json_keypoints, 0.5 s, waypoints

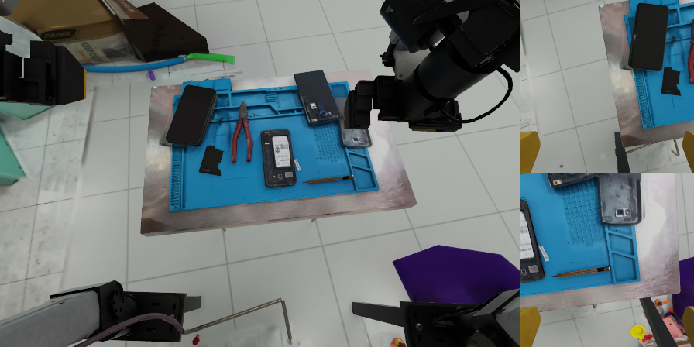R 311 -137 193, 21 0 -98, -1 -100 0, 94. L 274 349 307, 45 -2 -89, -3 -100 0, 94. Camera 51 62 566, 40 1 -92, 3 -100 0
{"right": {"points": [285.2, -137.5, 310.1, 311.1, -80.2, 193.1, 310.2, -194.2, 192.6]}, "left": {"points": [220.3, 351.1, 413.9, 272.9, 292.1, 307.2, 276.1, 406.0, 306.6]}}

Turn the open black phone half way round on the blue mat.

{"right": {"points": [346.6, 18.1, 191.1, 357.4, 79.1, 73.6, 347.1, -34.3, 69.0]}}
